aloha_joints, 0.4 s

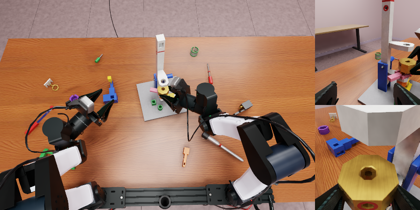R joints 21 107 40 47 -35 -9, 384 -7 124, 52 80 -28, 83 -56 -4, 44. L joints 18 87 16 74 60 1, 329 207 208, 75 -66 3, -66 -75 -5, 57. Camera 58 35 795, 37 -1 -93, -2 -100 1
[0.321, 1.526, 0.272, 1.292, 1.044, 0.018, 0.63, 0.363, 1.862, 0.690, 0.812, -0.612, -0.162, 0.49]

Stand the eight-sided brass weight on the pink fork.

[0.334, 1.537, 0.225, 1.282, 1.056, 0.013, 0.63, 0.366, 1.860, 0.715, 0.809, -0.579, -0.152, 0.00]
